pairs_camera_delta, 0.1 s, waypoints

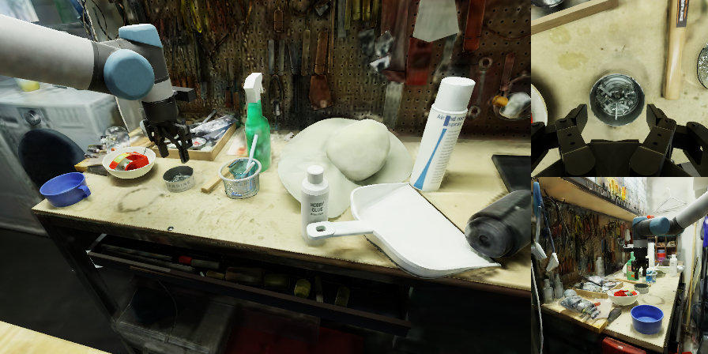R -239 -57 757, 8 83 55, 86 23 -46, 66. Camera 443, -7 -83 -55

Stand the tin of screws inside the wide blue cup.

position x=+0 y=-1 z=+0 rotation rx=+0.2 ry=+0.2 rz=+0.0 grip=-3
